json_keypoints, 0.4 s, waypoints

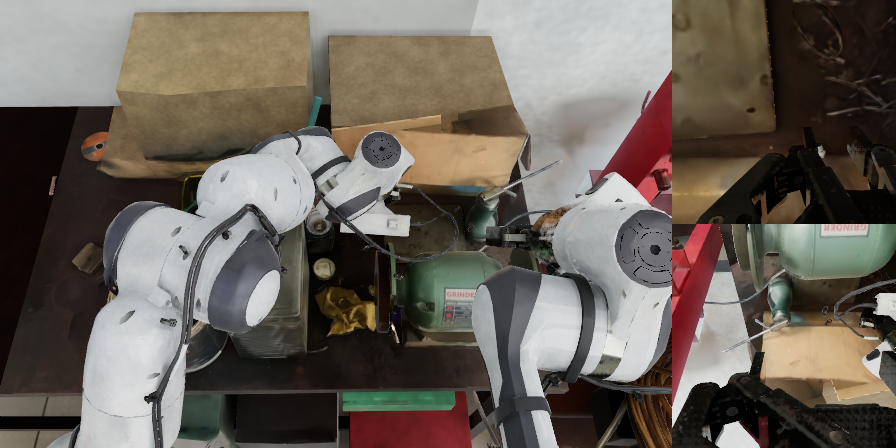R 350 -303 405, 49 1 -87, 2 100 2, 88. L 614 -78 60, 27 4 -96, 2 100 5, 31. Camera -43 -29 1159, 48 1 -88, 1 -100 -1
{"right": {"points": [291.5, -303.6, 509.8, 349.4, -356.9, 404.3, 351.6, -249.1, 406.2]}, "left": {"points": [581.5, -83.2, 175.1, 614.1, -52.3, 61.0, 613.0, -103.5, 58.3]}}

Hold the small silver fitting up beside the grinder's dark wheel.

{"left": {"points": [593.8, -87.0, 131.4, 650.1, -52.4, 28.0, 650.2, -103.7, 23.8]}}
